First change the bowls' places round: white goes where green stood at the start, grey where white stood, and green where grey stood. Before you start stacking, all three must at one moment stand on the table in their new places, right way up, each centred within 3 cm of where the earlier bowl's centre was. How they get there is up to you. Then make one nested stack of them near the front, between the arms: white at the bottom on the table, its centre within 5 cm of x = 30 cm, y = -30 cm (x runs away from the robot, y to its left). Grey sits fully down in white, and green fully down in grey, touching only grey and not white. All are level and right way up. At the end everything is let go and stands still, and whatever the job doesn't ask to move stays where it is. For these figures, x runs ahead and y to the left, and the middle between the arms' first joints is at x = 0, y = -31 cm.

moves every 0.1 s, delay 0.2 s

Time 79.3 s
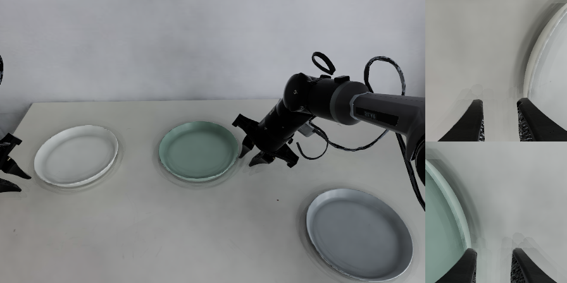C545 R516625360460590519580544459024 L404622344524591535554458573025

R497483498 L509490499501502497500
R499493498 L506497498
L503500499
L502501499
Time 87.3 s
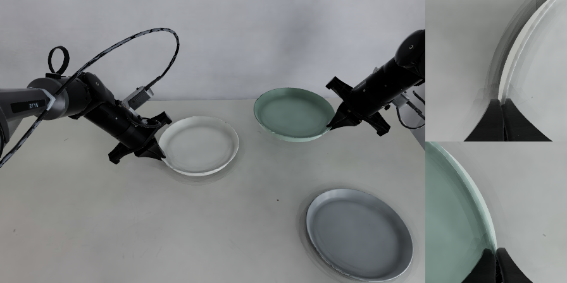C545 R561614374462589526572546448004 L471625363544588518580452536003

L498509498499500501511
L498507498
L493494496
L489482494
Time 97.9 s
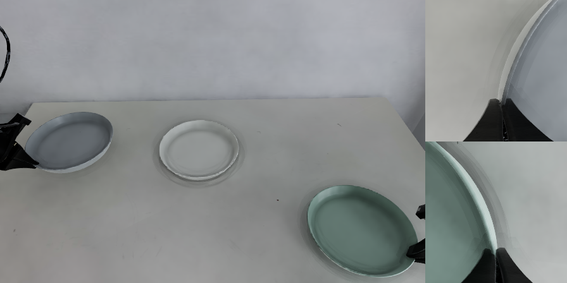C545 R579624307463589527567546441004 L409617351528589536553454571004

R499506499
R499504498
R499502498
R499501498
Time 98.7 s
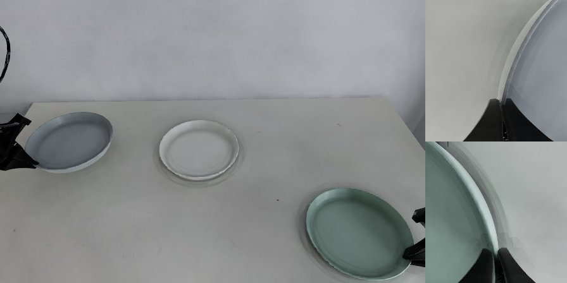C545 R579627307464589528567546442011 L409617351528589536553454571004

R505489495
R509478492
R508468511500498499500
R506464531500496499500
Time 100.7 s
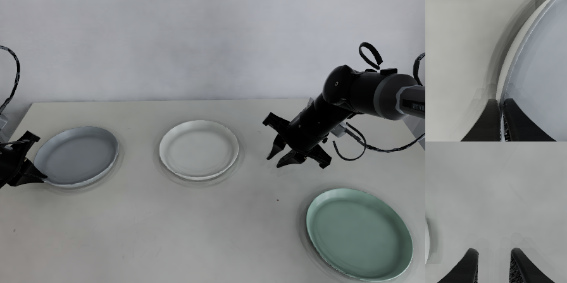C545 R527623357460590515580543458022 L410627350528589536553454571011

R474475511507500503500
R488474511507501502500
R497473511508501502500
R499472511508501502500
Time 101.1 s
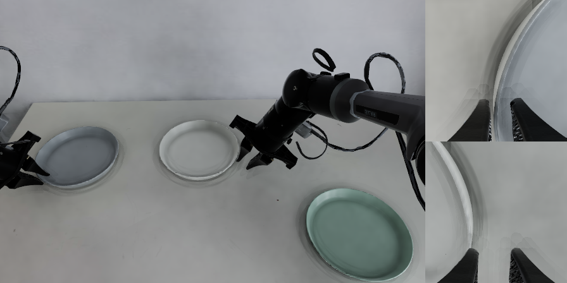C545 R514625357459590513581543460022 L410627350528589537553454571017

R498472511508501502500
R498472511508501502500
R499474510508501502500
R499479508506500502500
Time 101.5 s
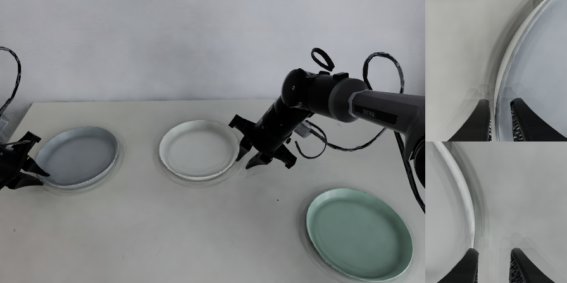C545 R514624358459590513581543460022 L410627350528589536553454571017

R499487506504500501500
R500495504
R500499502
hold
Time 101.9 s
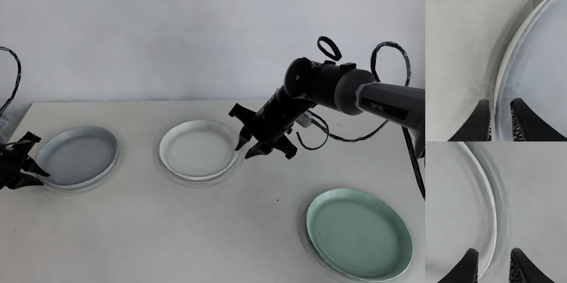C545 R513618360457589518580546462022 L410627350528589536553454571017

hold
R498510504
R495520508501501500500
R492526509
R490531507
R490527504
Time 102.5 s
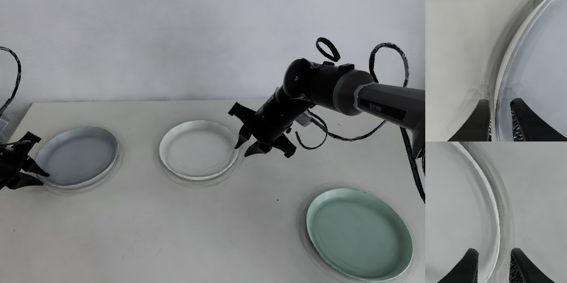C545 R513620362458588520580547462022 L410627350528589536553454571017

R489521502
R492513501
R494508500
R496506499499499500496
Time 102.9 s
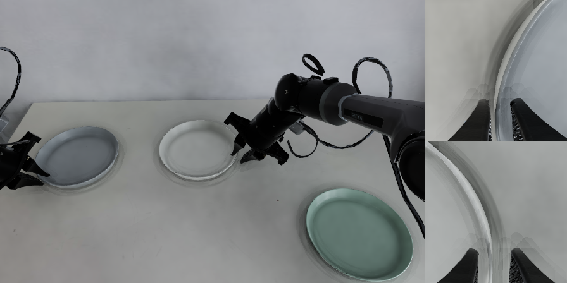C545 R511627364458589521580547462022 L410627350528589536553454571017

R496505499
R496506498
R497505497
R499503498499500500494
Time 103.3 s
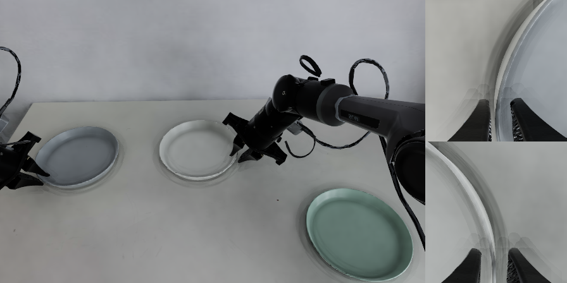C545 R510628364458588521580547462019 L410627350528589536553454571017

R500501499500500500494
R500501499500500500493
hold
R500501499500500500488
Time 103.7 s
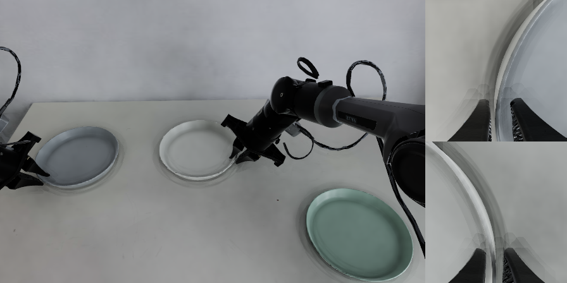C545 R510628364458588520580547462013 L410627350528589536553454571017

R501501499500500500490
hold
R501501499
R501491499
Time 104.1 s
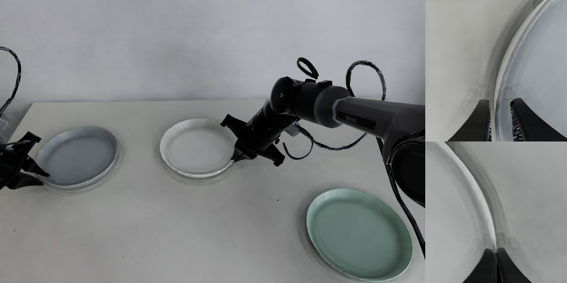C545 R510628364458588520580547463003 L410627350528589536553454571017

R501480499
R504467487499498500497
R507455476500495500497
R512457459501490500497
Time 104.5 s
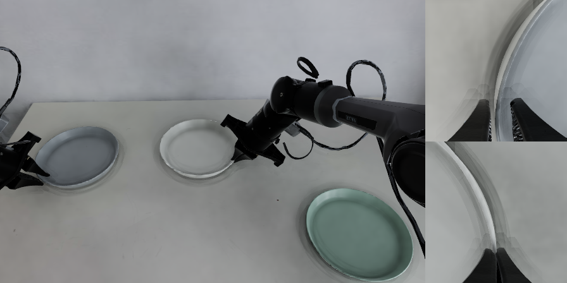C545 R510628364458589520580547462003 L410627350528589536553454571017

R515469446501486499497
R516486437500484499497
R516496435499483500497
R514504442500484500497
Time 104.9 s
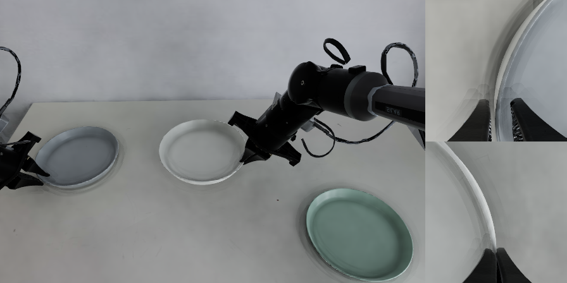C545 R514616349457589514584545470003 L410627350528589536553454571017

R511508448501486501497
R508509460501489501497
R506509469500492500497
R502506483499495500497
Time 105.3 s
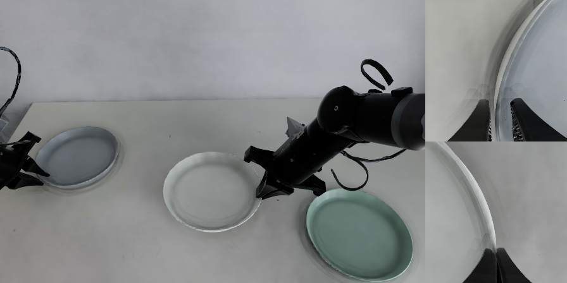C545 R519617329455589507588545485003 L410627350528589536553454571017

R499504492499497500497
R498503497
R498503497
R498503497
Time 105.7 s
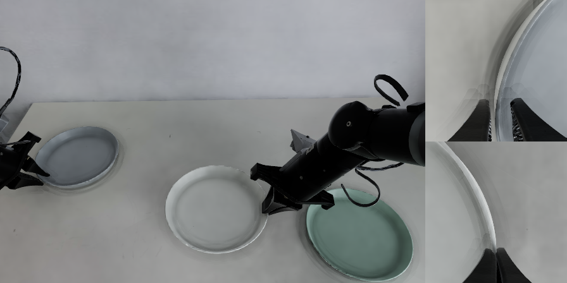C545 R521617324455589506589545490003 L410627350528589536553454571017

R498503497
R498503497
R499503498
R500503498
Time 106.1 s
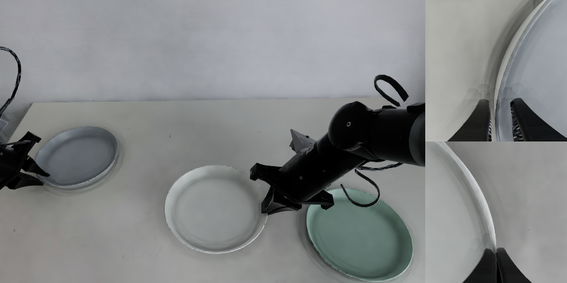C545 R520617324455589506589546491003 L410627350528589536553454571017

R500503499
R500503499
hold
hold
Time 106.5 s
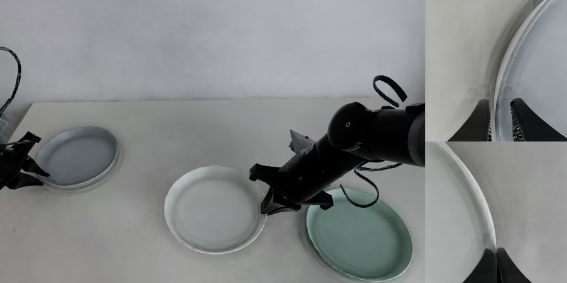C545 R520618324455589505589546491003 L410627350528589536553454571017

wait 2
R500506499499500501497
R500513497498500501497
R501518497
R501520498
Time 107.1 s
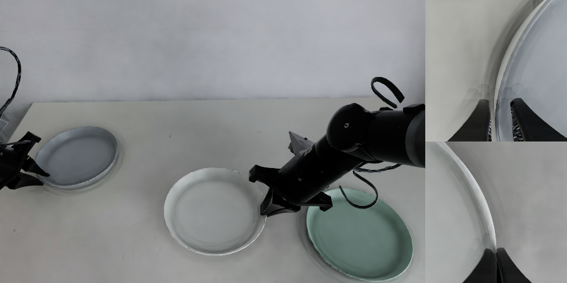C545 R520619324454589504588546491003 L410627350528589536553454571017

R502517500
R502514501
R502512501
R502510501
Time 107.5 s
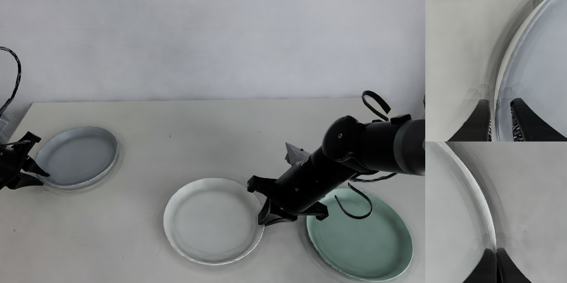C545 R520624322454589502588546490003 L410627350528589536553454571017

R502507501 L500500500500500500483
R502504500 L500500500500500500483
R502503500 L500500500500500500494
R503502499
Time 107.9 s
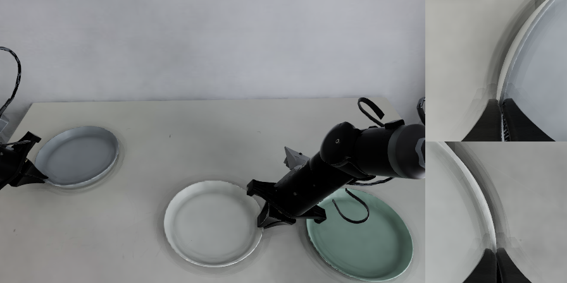C545 R519627323453588502588547490003 L410627350528589536553454571005

R503502499500500499515
R503502499500500499515
R502501500500501500511 L500489500
R502501500 L501479500
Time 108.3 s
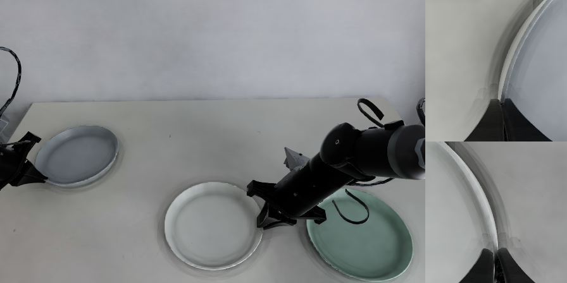C545 R519627322454589502588546490011 L410627350528589536553454571003

R507491499 L511464495500504500497
R512480499 L520451492501508501497
R529473501501503499500 L536453485501513501497
R543470500500505499500 L549461479501517501497
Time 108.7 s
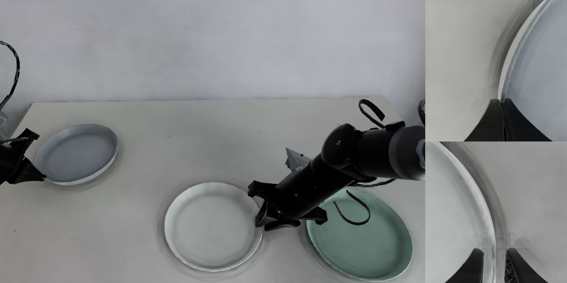C545 R521626323454589503588546490017 L412623348530589535554455571003

R557478499499509499507 L558473475500520501497
R563486496498512499507 L561482472500521500497
R566494492498513499500 L562490472500521500497
R566498488499513499500 L562494473500521500497
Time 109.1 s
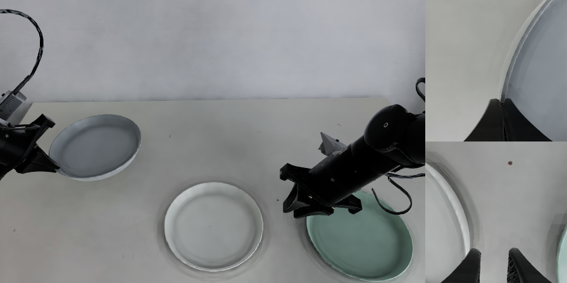C545 R535618324454589508587546483021 L427611342535589530566454559003

R564500482499514499500 L562499474500521501497
R563501478498515500500 L562502475500521501497
R560502471498516500500 L561507476500520501497
R558503466498516501500 L560510478501520501497
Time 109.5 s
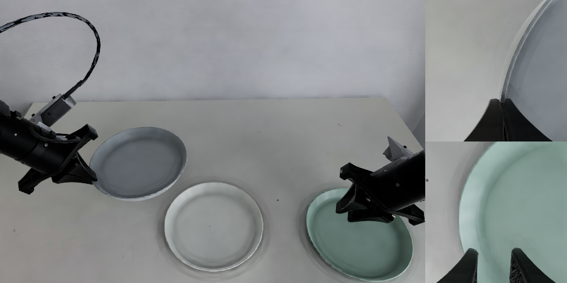C545 R557617321458589516583546467023 L449609333541589519578454542003

R549503463498515501500 L555513481502518500497
R542504462497514501500 L551515484502516500497
R529504466497512502500 L541515488501512500497
R521504470497509502500 L533515492500509500497
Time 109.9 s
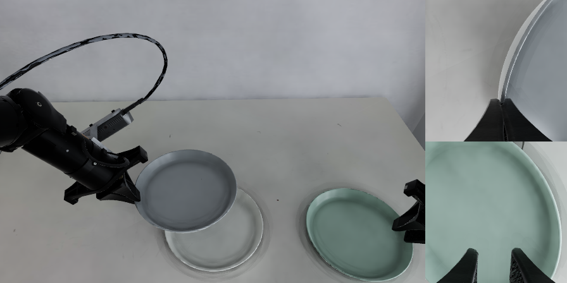C545 R576617312462589526574546451023 L468612325545589509586455522003

R509504480497504502500 L519510497500504500497
R501504488497501502500 L509506501
R497504493497499503500 L503503503
R496504494497499503500 L502502503
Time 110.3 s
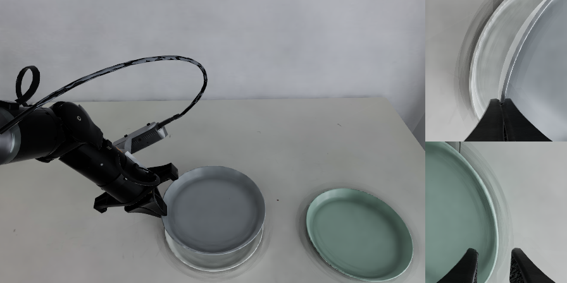C545 R584617305466589530568545443023 L478615321545589504588455513003

R496504495496499503500 L502502503
R495503495496499503500 L502502503
R496503496497499503500 L501502503
R497503497498499502500 L501501502
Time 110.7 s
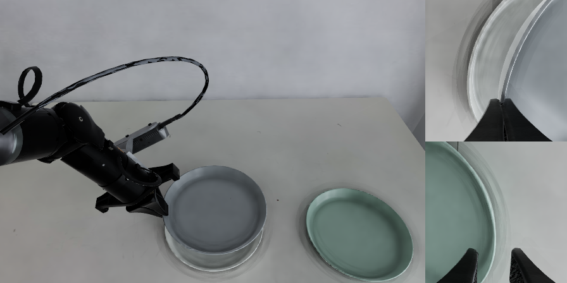C545 R584617304466589530569545443023 L478616322545589505588455512003

R498503499
R499502499
hold
hold
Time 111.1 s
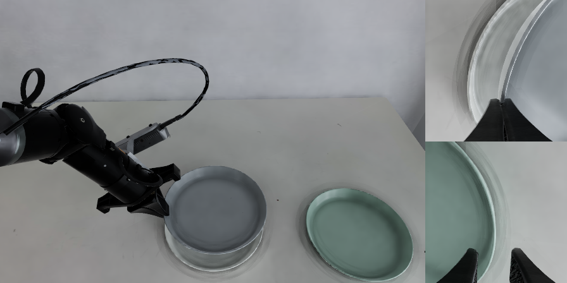C545 R583617303464589528568545442023 L478616322545589505588455513003

hold
R496510503
R492519507
R491524510
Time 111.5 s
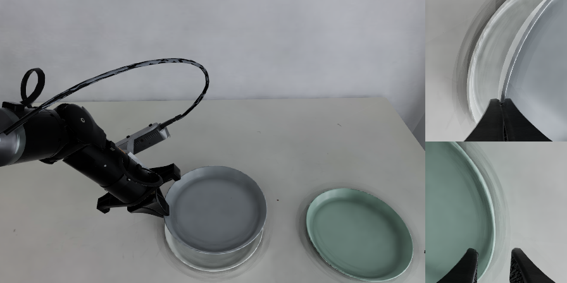C545 R583618303464589527568545443023 L479616322545589505588455513003

R492524512
R494519510
R495515508
R498508506 L498505496
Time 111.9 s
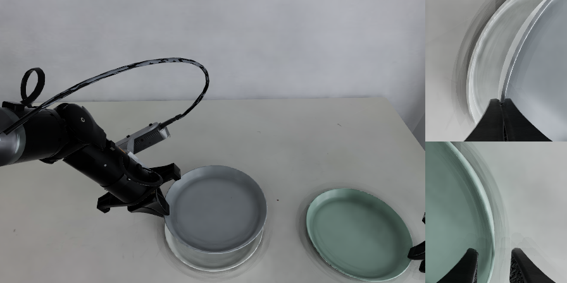C545 R580625305462589526568545442023 L479616322545589505588455513003

R500503504 L497510492
R501500502501500499496 L497516492
R500500502 L498519494
L499518496
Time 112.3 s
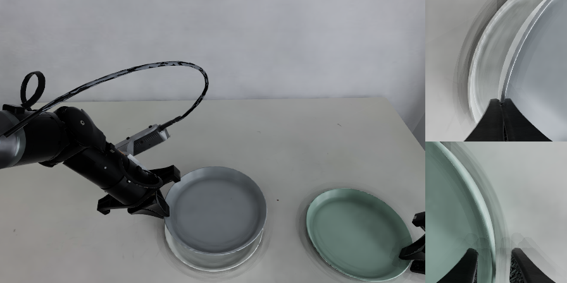C545 R579628306463589527567546442022 L478617321545589506588454513003

L499517496
R501499501501500499494 L498513496
R501500501500500499494 L498511495
R500499501500500499493 L498508495
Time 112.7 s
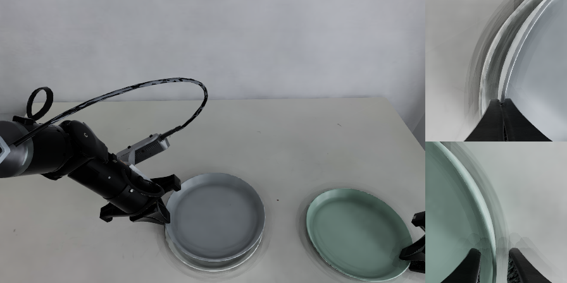C545 R579628306463589527568546442019 L478622322545589507588454513003

R500499500500500499495 L498506495
R501499500500500499487 L498504495
R501499500500500499489 L498504495
L498501495
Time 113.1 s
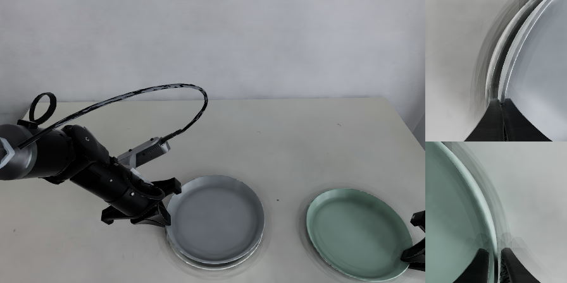C545 R579628307463589527568545442008 L478624322546589507588454512003

L498498496
R501489501 L499497497499500500514
R501478501 L499497497499501500509
R492462503500497501496 L499498497499501500506
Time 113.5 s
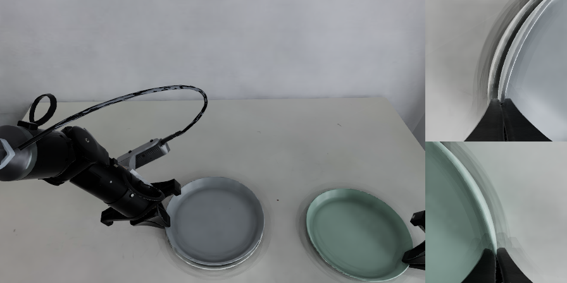C545 R579628306464589527568545442004 L478624321545589506588454513005

R481451505500495502496 L499498497
R463455508500490502496 L495488496
R449463511500486502496 L491479496
R439475514500484502496 L485467496
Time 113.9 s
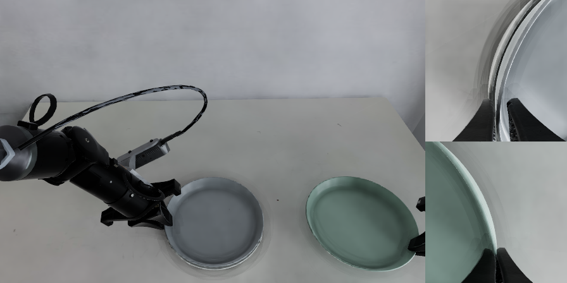C545 R576617308464590526571544445004 L478624321545589506588454513013

R435481516500483502496 L481459497
R434489518501483501496 L482461498500500500511
R434495519500483501496 L484467498500500500511
R434501521501484501496 L490480498500500500506
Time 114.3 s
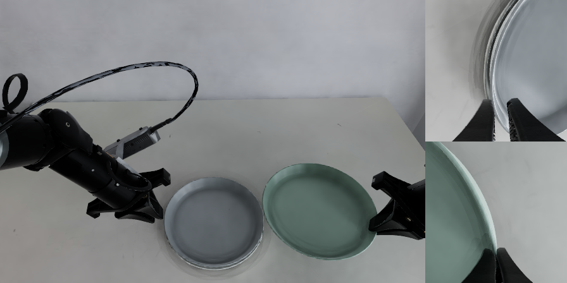C545 R557609311459589518580545460004 L474614320546589505588454512015

R434503523501485502496 L494490499
R438505523502486502496 L497496500
R442506522503488502496 L497497501
R453504519504491503496 L497497502
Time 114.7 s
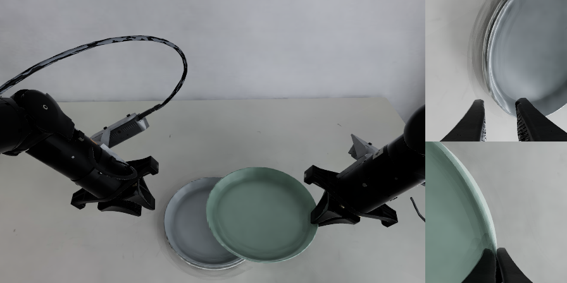C545 R536611315457590506587543478004 L472608319546589505588454511023

R462502517504494503496 L498497502
R476498514503497503496 L499498501
R486494512504500503496
R493492509504501503496
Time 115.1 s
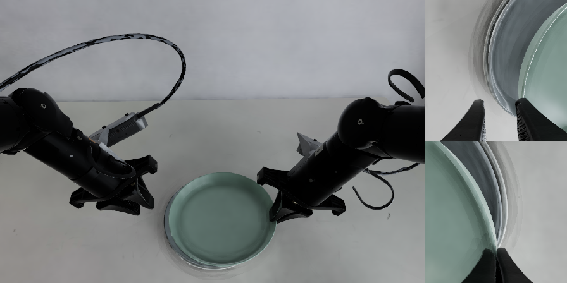C545 R522615319457590499590543489004 L471608319546589505588454512023

R495491508504502503496
R495491508504502503496
R495491508504502503496
R495491507503501503496
